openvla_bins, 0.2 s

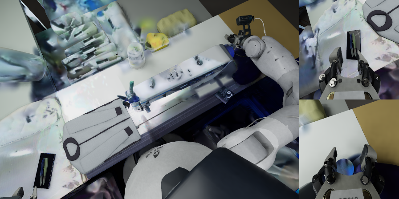R 497 -388 877, -10 -60 79, 99 -12 3, 72. L -522 388 627, -21 -59 78, 95 8 31, 42. Camera 816, 0 -27 -96

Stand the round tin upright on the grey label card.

131 142 119 100 143 153 193 128 128 128 128 128 128 85
